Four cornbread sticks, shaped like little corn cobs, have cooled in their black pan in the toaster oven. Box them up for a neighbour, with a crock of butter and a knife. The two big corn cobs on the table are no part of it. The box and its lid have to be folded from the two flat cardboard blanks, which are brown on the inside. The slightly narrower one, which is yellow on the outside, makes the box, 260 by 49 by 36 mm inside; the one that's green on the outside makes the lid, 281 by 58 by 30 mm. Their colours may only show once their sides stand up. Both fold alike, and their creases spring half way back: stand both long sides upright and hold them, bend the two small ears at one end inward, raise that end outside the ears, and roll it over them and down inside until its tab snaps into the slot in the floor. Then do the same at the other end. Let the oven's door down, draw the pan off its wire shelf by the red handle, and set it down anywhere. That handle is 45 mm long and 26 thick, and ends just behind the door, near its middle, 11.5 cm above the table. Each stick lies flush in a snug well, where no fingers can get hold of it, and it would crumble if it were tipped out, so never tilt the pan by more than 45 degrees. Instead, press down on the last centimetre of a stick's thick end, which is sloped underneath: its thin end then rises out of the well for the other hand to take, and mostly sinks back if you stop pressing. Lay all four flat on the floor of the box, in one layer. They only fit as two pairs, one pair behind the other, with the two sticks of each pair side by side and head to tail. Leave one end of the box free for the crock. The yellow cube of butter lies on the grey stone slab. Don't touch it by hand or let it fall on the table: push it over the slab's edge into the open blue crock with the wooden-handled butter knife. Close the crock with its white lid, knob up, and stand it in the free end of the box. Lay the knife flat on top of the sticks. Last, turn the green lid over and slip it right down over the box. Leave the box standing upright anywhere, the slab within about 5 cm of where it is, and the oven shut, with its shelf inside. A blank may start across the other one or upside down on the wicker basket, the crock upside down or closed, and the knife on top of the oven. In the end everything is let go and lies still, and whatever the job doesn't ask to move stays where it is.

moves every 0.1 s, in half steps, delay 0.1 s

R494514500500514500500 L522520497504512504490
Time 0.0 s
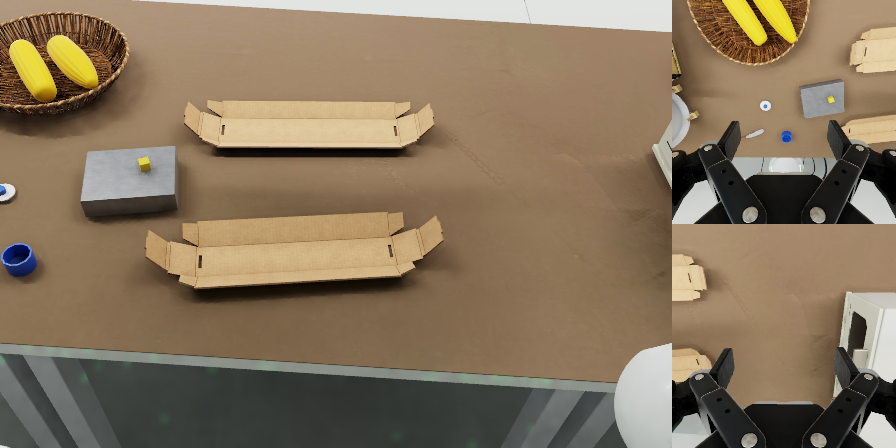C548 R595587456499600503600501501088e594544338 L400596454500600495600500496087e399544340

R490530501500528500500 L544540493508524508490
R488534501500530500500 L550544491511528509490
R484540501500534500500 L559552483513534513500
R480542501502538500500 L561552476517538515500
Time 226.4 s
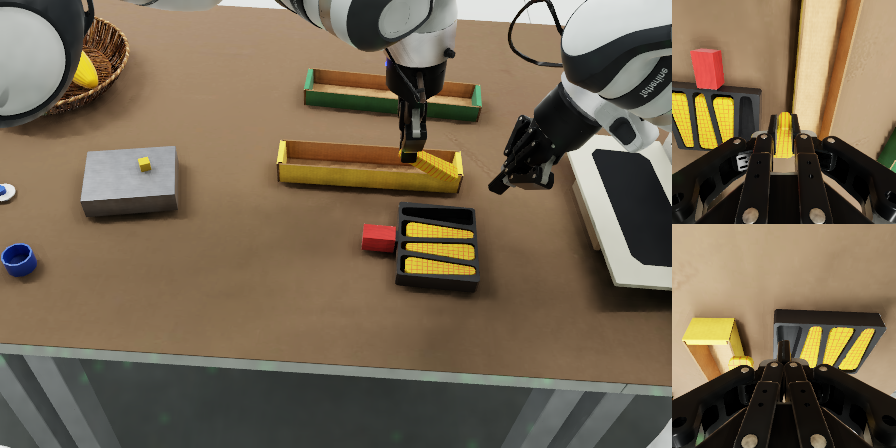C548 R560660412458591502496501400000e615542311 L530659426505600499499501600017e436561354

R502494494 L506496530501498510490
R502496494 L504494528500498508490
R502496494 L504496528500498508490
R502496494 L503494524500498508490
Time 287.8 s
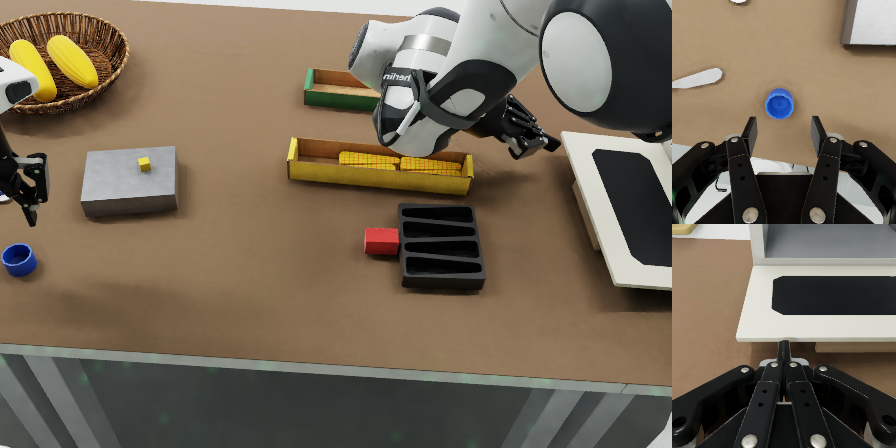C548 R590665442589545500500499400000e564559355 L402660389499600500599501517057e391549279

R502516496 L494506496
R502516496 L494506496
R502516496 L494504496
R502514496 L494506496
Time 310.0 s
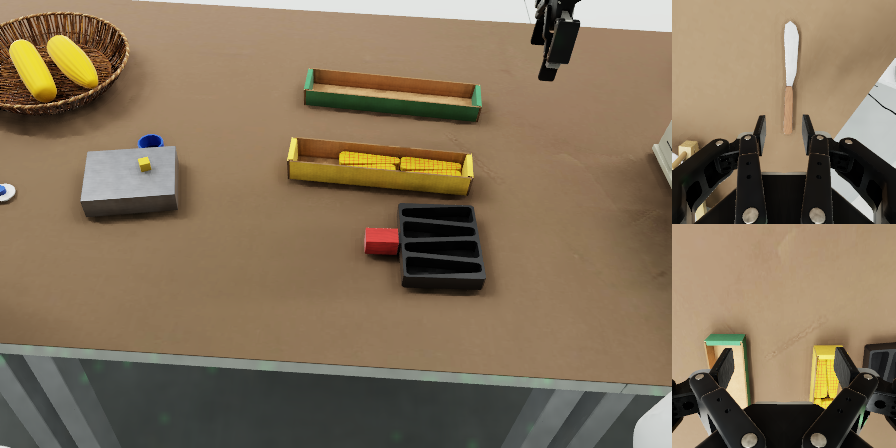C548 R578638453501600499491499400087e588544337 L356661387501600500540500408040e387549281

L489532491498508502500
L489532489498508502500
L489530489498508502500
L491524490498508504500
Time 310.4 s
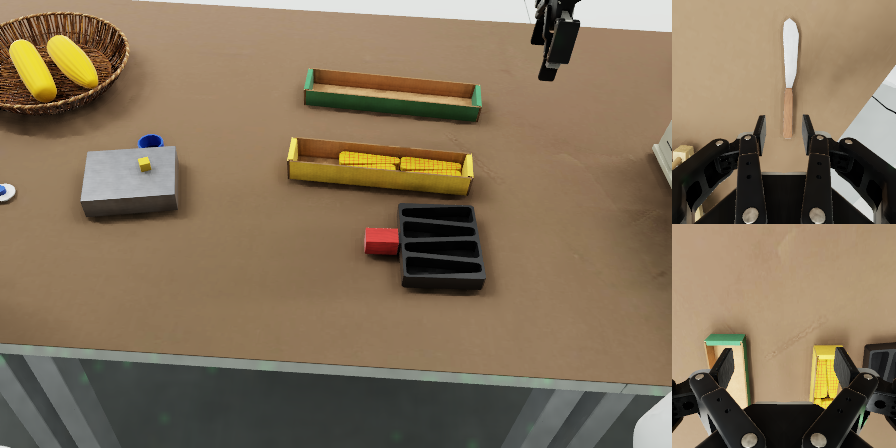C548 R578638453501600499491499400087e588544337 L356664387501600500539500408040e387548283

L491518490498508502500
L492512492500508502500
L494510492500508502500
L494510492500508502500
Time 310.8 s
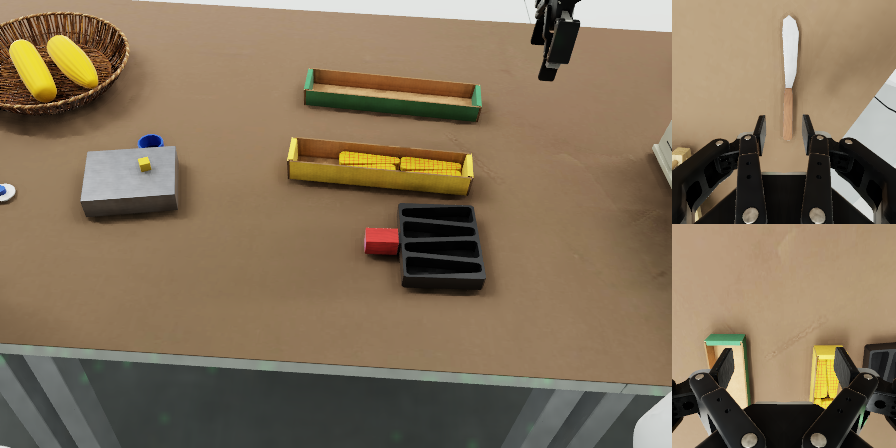C548 R578638453501600499491499400087e588544337 L356665387501600500539500408040e387548284

L493510490500508502500
L493510490500508502500
L493510490500508502500
L493510490498508502500
L493510490498508502500
L496508492
L496506494
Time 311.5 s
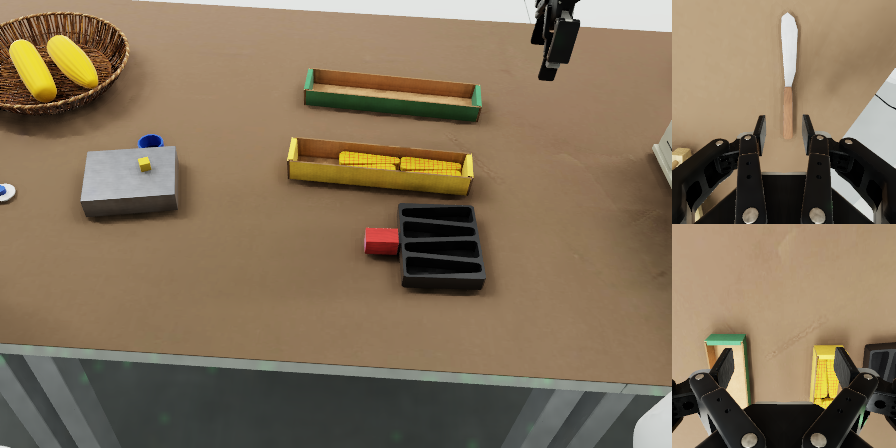C548 R578638453501600500491500400087e588544337 L355666387501600500538500407040e387548284

L498506494
L498506496
L500504498
hold
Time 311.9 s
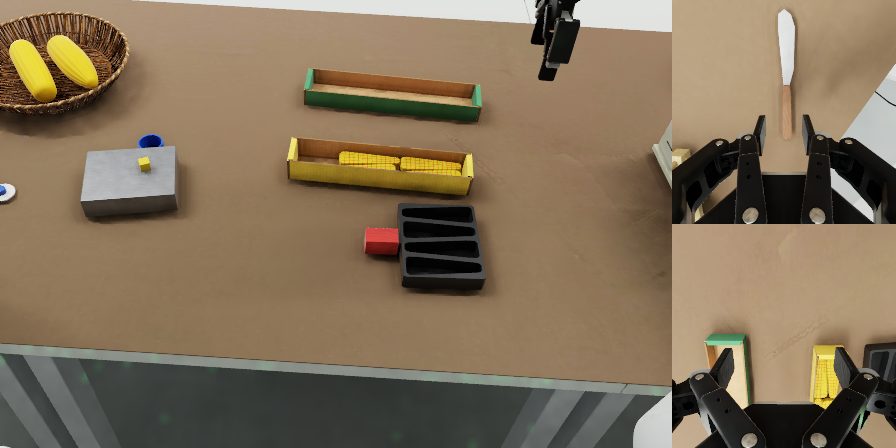C548 R578638453501600500491500400087e588544337 L355666386500600499536499407040e386548284

hold
L500520498
L502536496
L504550496
L504558496
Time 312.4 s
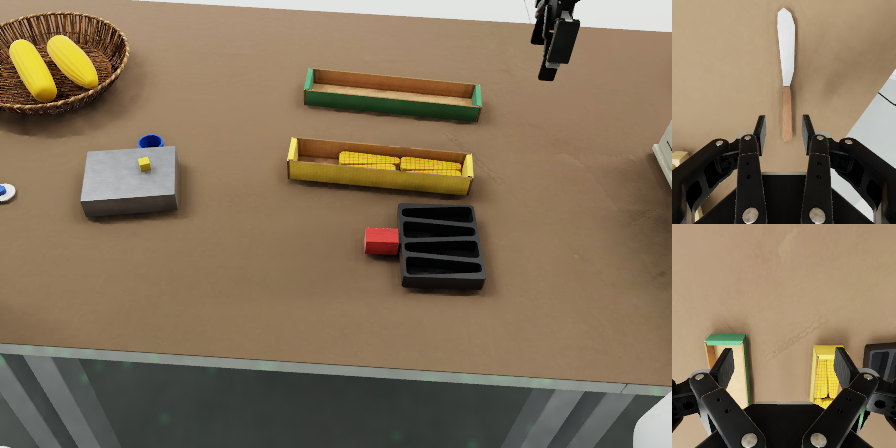C548 R578638453501600499491500400087e588544337 L355668386500600500536500407040e386547285

L502552498
L500546500
L498534502
L498526504
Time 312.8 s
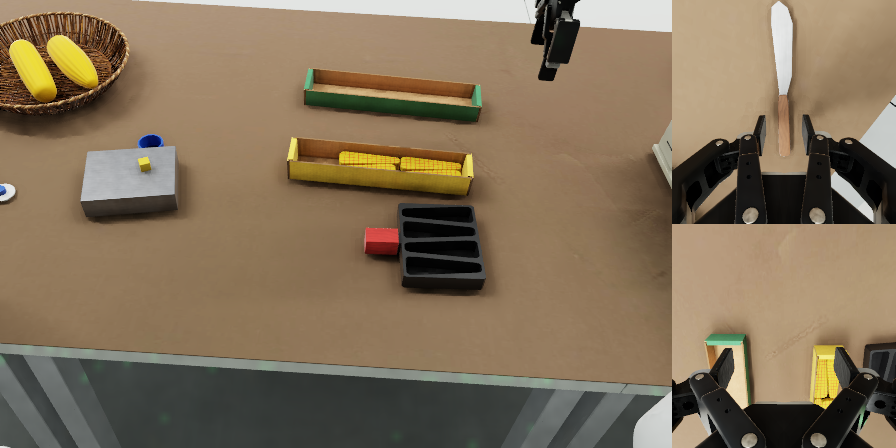C548 R578638453501600500491500400087e588544337 L355676385500600500536500407040e386545291

L500522504
L500520504
L502516502
L502510502
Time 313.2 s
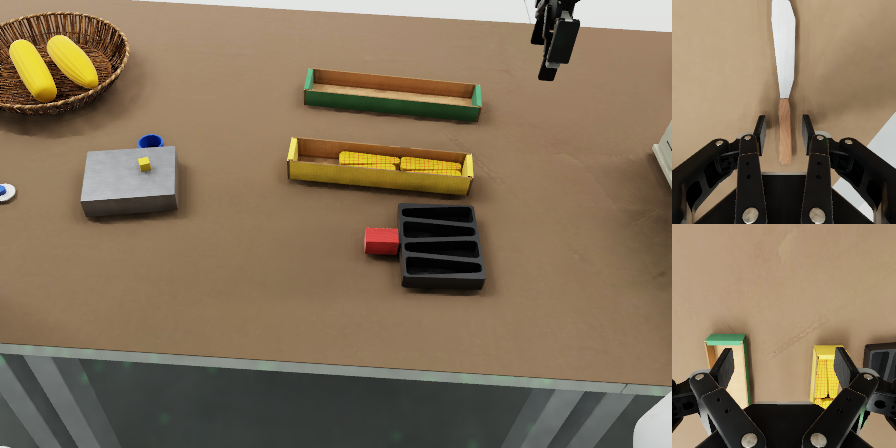C548 R578638453501600500491500400087e588544337 L355679385500600500536500407040e385544295

L502506502
L500500500
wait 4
L500498500
L500498500500500500460
L500498500500500500460
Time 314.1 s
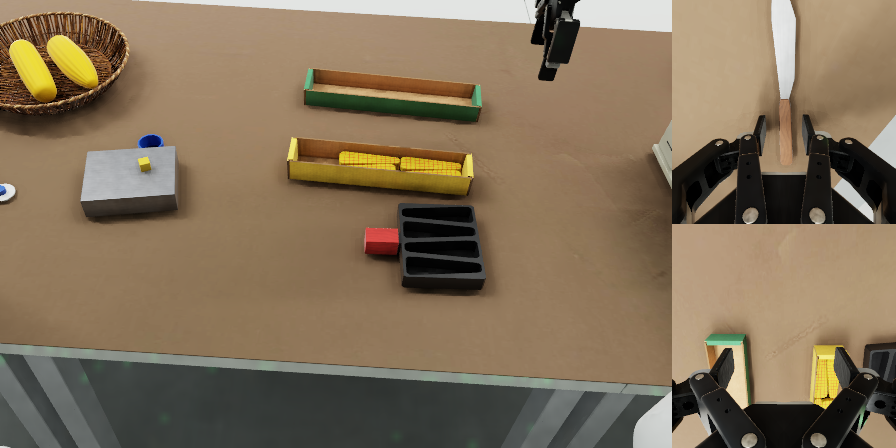C548 R578638453501600500491500400087e588544337 L355679385500600500536500407039e385544295

L500498500500500500461
L500500500500500500477
L500500500500500500488
L500500500500500500488
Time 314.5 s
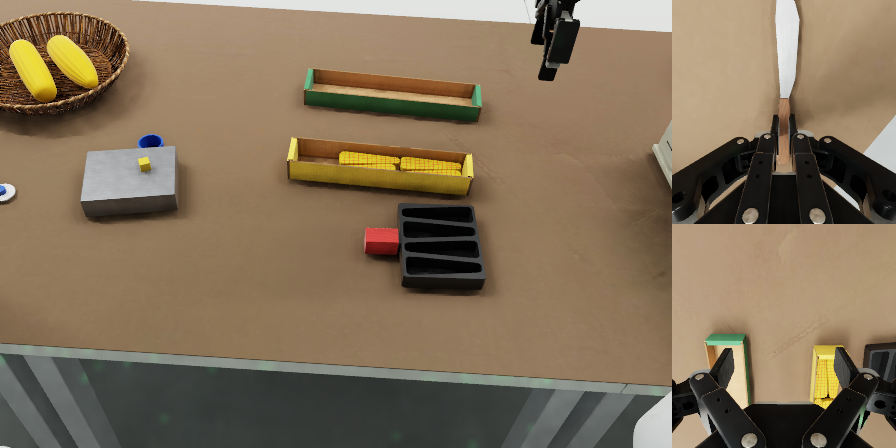C548 R578638453501600500491500400087e588544337 L355679386500600500536500407012e385544295

L500500500500500500488
L500472500
L502444500
L504416500
L506392502
L529396514502502500490
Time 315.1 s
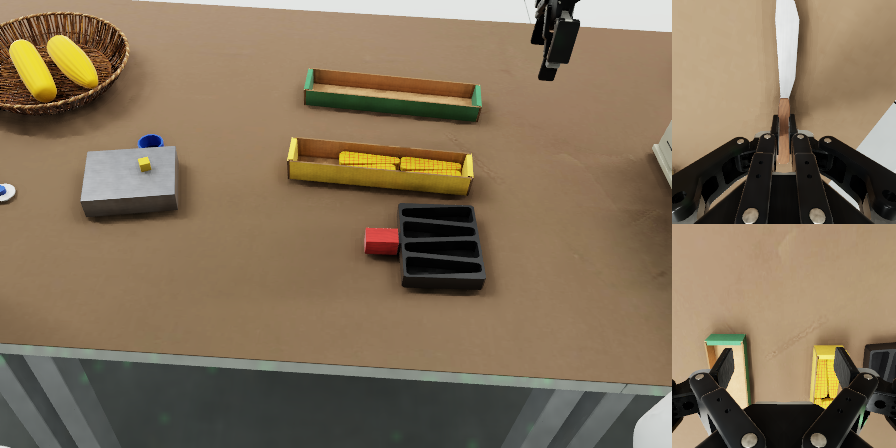C548 R578638453501600500491500400087e588544337 L354674386500600499535499406012e386545291

L554408525502502498490
L564430526502502498490
L580452533498504498490
L588466537498504498490
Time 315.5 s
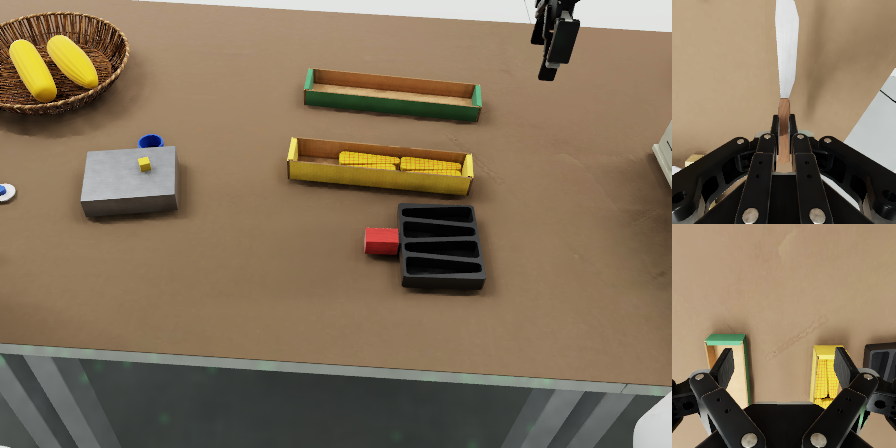C548 R578638453501600500491500400087e588544337 L359663389499600501531502405012e386548283

L595474543496506498490
L597476545496506498490
L595478547496506498490
L591480549494506498490
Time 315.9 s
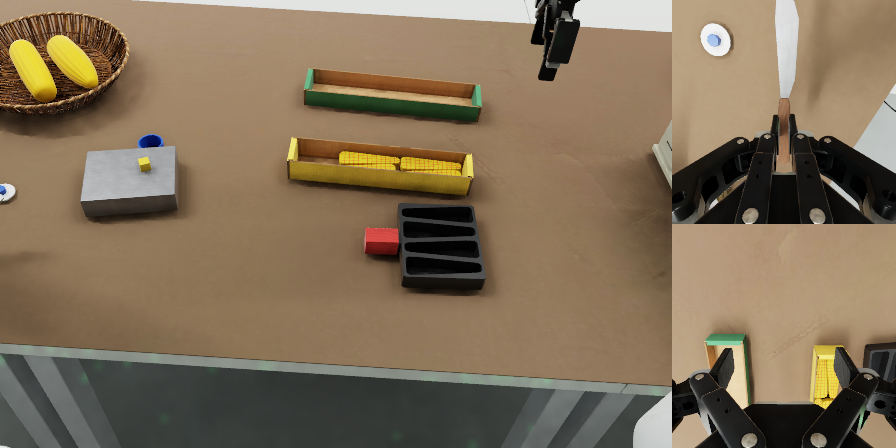C548 R578638453501600500491500400087e588544337 L372661395500600502525502403012e384548285

L591480551494506498490
L591482553494506500490
L591484553494506500490
L593484555496506500490
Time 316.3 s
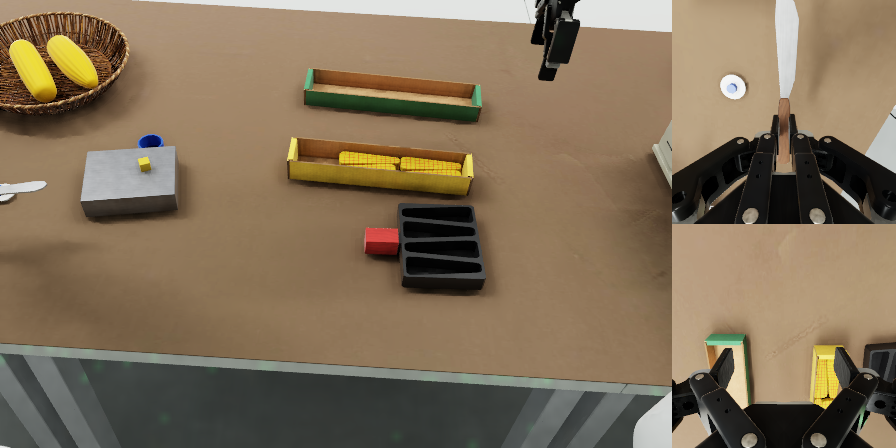C548 R578638453501600500491500400087e588544337 L385659402500600502519502402012e383546290

L595484555496506500490
L595486557496506500490
L596486559496504500490
L593488557498504500490
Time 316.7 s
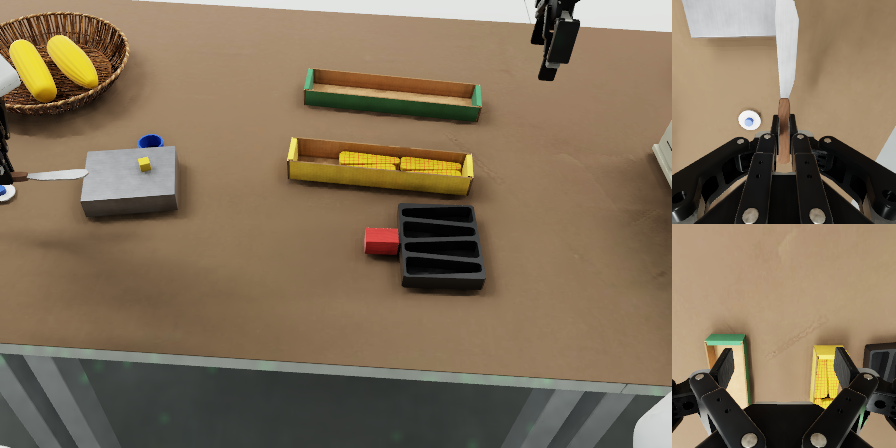C548 R578638453501600500491500400087e588544337 L397657408500600501512501401012e384544299

L585488553498504500490
L573490546
L560500539498500498490
L550508531
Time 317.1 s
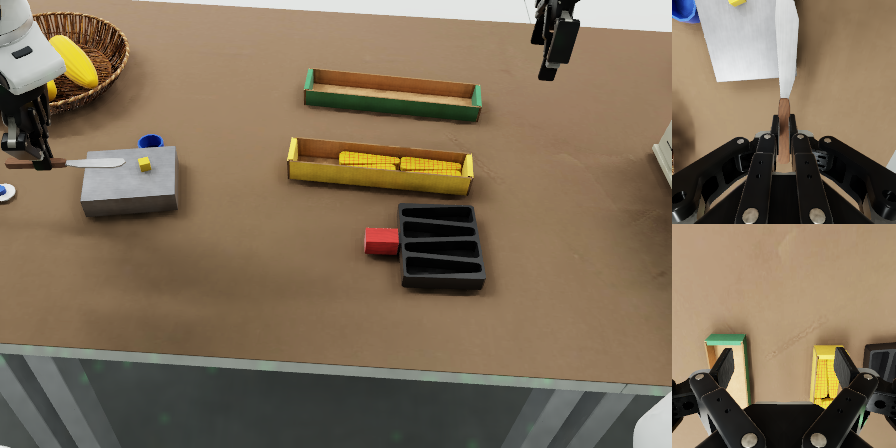C548 R578638453501600500491500400087e588544337 L407657414499600501507501400012e387542307

L544512526498498498490
L539512522
L537508520
L535506518500498498490
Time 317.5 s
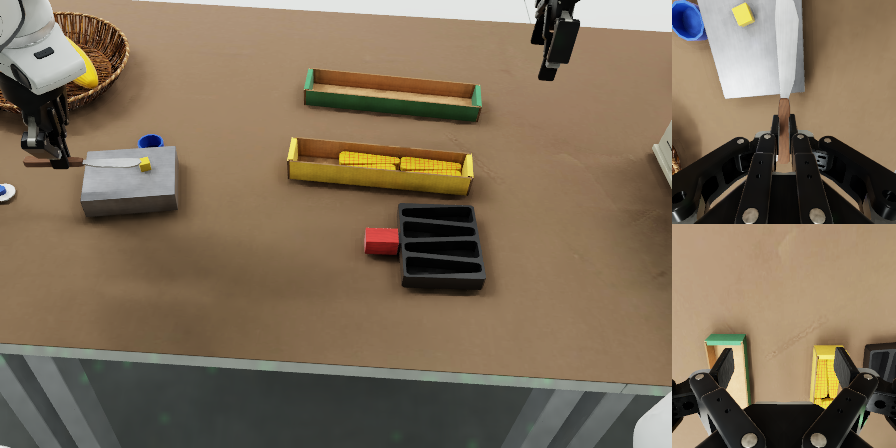C548 R578638453501600500491500400087e588544337 L411659417499600500506500400012e389541312

L535504518
L535504516
L533504514
L529500512
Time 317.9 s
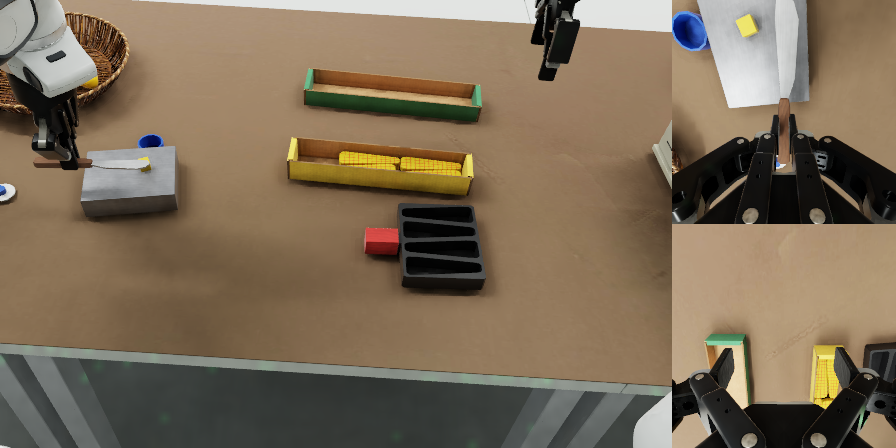C548 R578638453501600499491500400087e588544337 L414661418499600500505501400012e391541314

L525498511
L523494509
L523494509
L522492507
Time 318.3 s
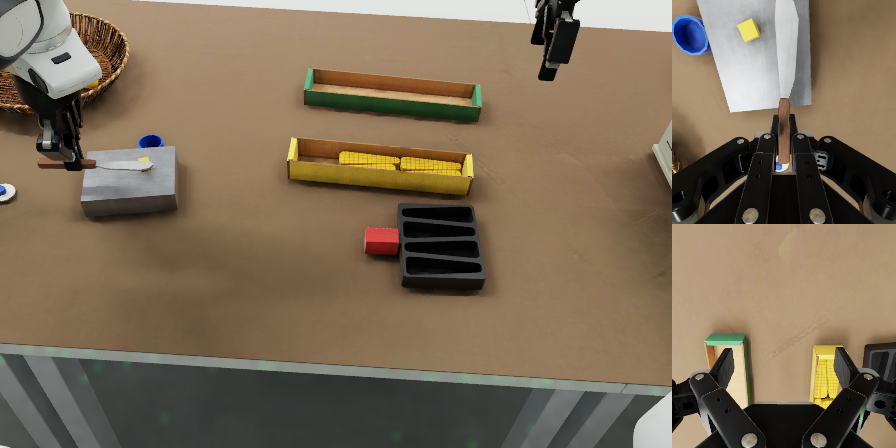C548 R578638453501600499491499400087e588544337 L414661419499600500504500400012e391541316

L522492507
L522494507
L522494507
L522494505
L520494505
L520492505
L520492505
L520492507
L520492505
L520492505
L520494505
L520494505
L520494505
L527504508498492496490
L533512510498492494490
L529514510498492496490
L523518511498494496490
L519518509500494498490
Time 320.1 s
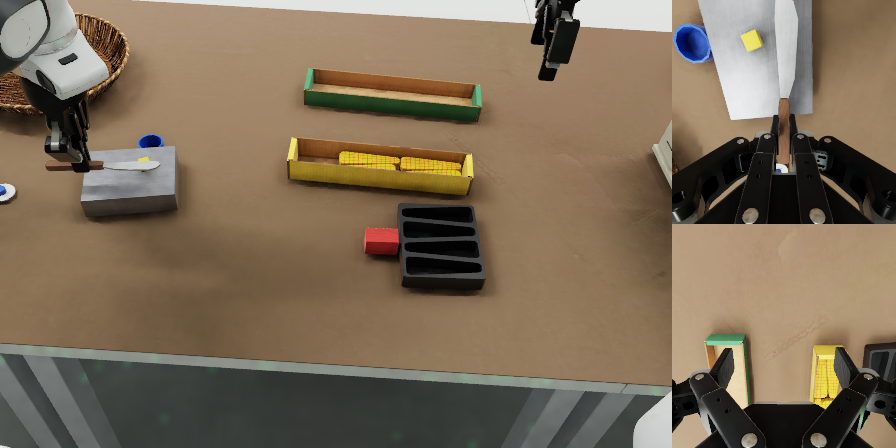C548 R578638453501600499491499400087e588544337 L417663419500600500506500400012e392541318

L517512509
L514512505
L514512503
L514510503
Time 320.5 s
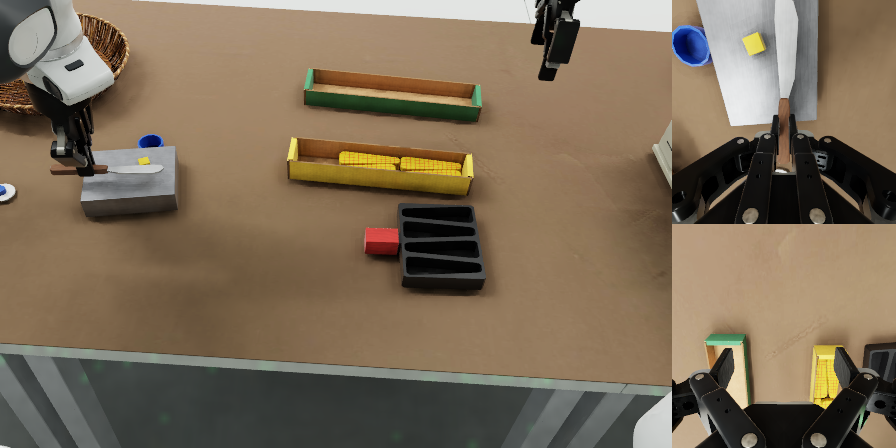C548 R578638453501600499491499400087e588544337 L417666420500600500507500400012e394541320

L514512501
L514514499
L512512499
L512508497
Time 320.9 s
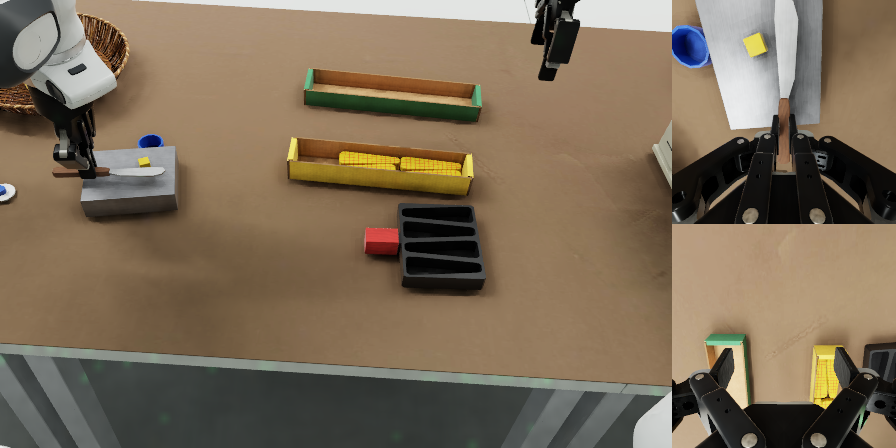C548 R578638453501600499491499400087e588544337 L417667421500600500507500400012e395541321

L512504497
L512500497
L512500497
L512500497
L512500497
L512500497
L512500497
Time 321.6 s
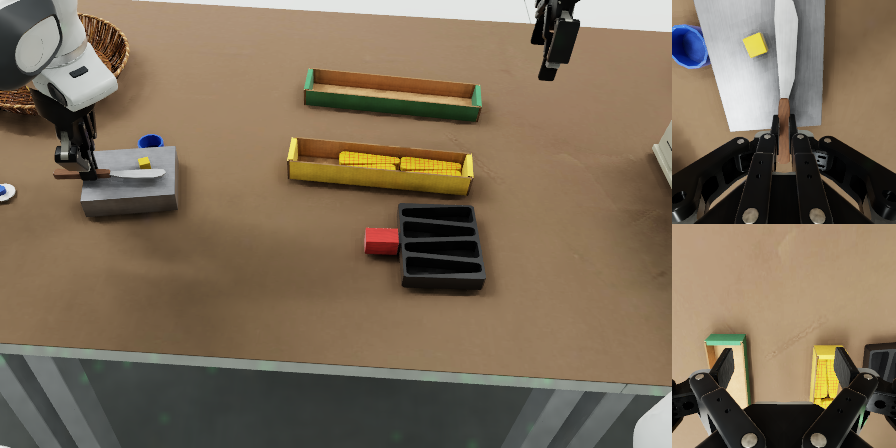C548 R578638453501600499491499400087e588544337 L417668421500600500507500400012e395541322

L512500495
L508500496
L506500496
hold
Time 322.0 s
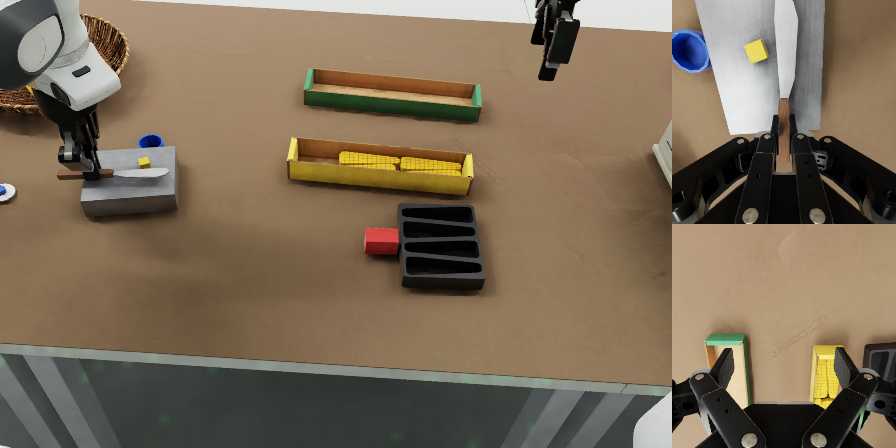C548 R578638453501600499491499400087e588544337 L419668421501600500508500400012e395541322

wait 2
L502504496500502500490
L502508496500504502490
L500508496
L498506498
L496504508
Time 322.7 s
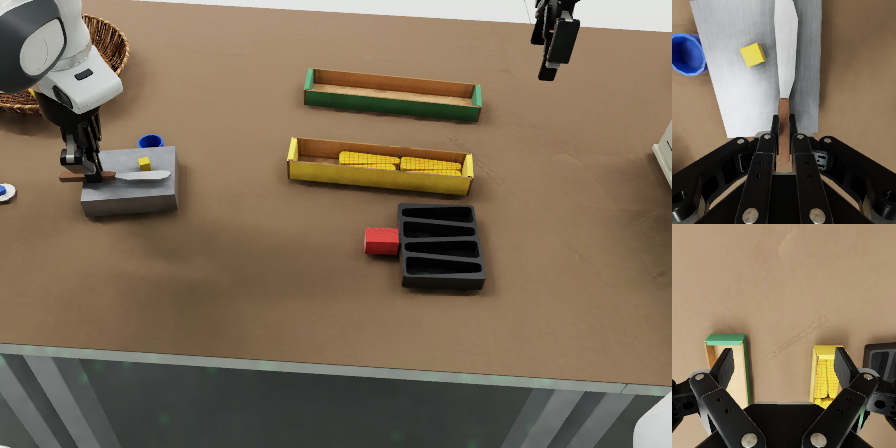C548 R578638453501600499491499400087e588544337 L419669420501600500508499400012e395541322

L495500516
L495500524
L494498532
L494498538
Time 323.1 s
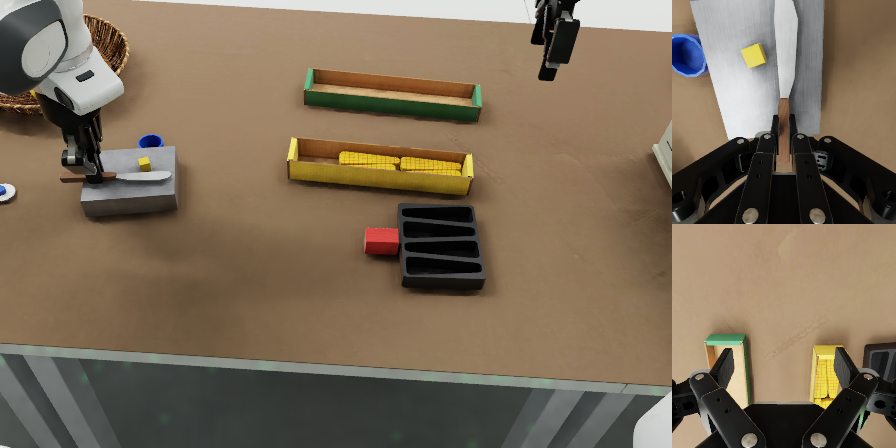C548 R578638453501600499491499400087e588544337 L419669421501600500508500400012e396541323

L492498543
L490500543
L490500543
L488500543
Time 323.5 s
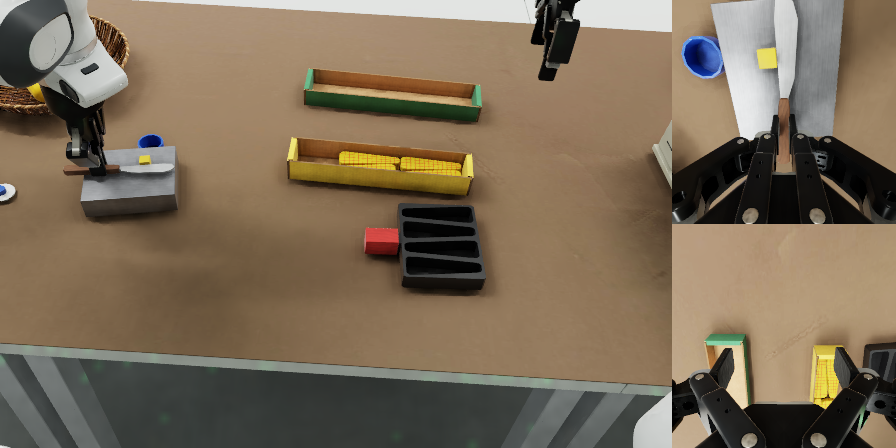C548 R578638453501600499491499400087e588544337 L420669425501600500509500400012e397541326

L486498543
L486498543
L486498541
L486498537
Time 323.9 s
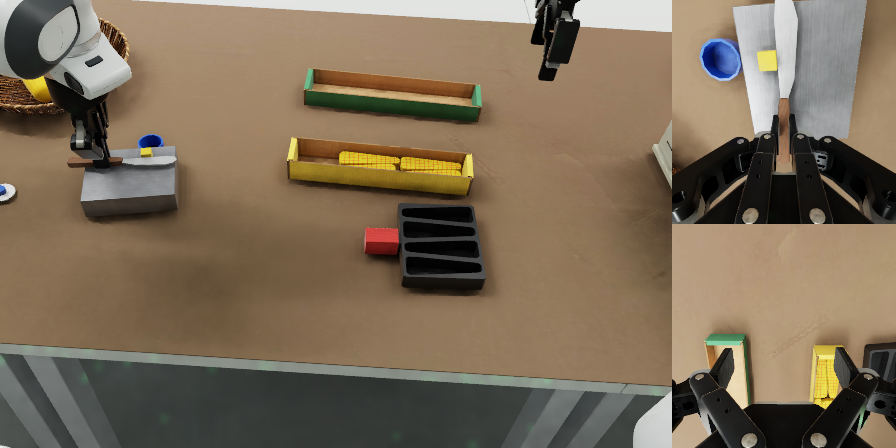C548 R578638453501600499491499400087e588544337 L420669429501600501509501400012e399542330

L486498533
L484496531
L484496529
L484496529
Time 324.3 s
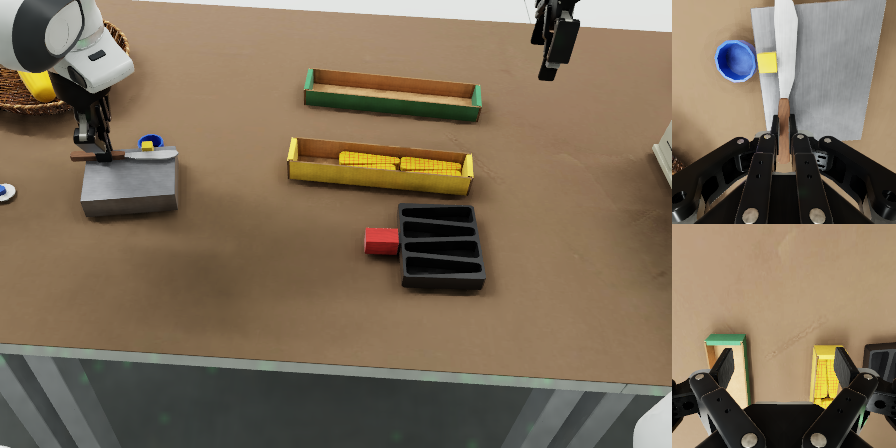C548 R578638453501600499491499400087e588544337 L420670433501600501508501400012e401543332

L484496529
L484496527
L484496527
L485496521
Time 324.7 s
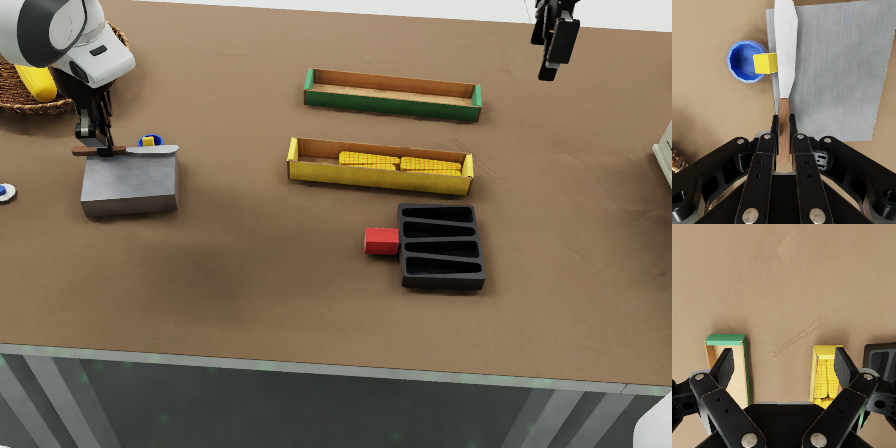C548 R578638453501600499491499400087e588544337 L420670435501600501508501400012e402543334

L485494517
L485494511
L484494509
L484494507
